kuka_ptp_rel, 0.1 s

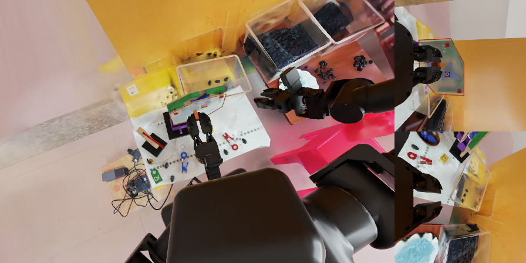R joints 16 -119 41 -130 -93 -20 -14, 358 -383 159, 62 16 -76, 25 -97 0, 27. L joints 0 18 -64 -115 3 6 54, 374 -83 239, 98 -19 0, -19 -98 1, 12. Camera 158 26 900, 24 -13 -96, -45 -89 1

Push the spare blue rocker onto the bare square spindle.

R: GRIP(28.3)
L: PTP_REL {A1 -0.27, A2 -0.20, A3 0.04, A4 0.30, A5 0.18, A6 -0.02, A7 -0.03}
L: GRIP(0.0)
